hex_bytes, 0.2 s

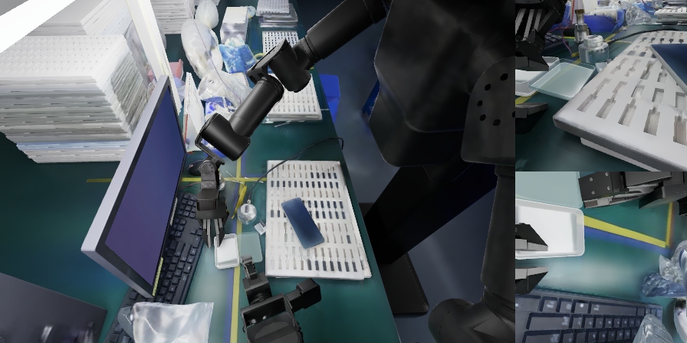R -127 649 267, 2 74 -67, -99 -5 -9, 18. L -30 653 200, -28 54 79, 18 84 -51, 37. Camera 681, 0 78 62, 100 1 0

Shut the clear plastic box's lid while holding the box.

8058018047FB7EC7F4FFF82A7F18057F580C7FEA90
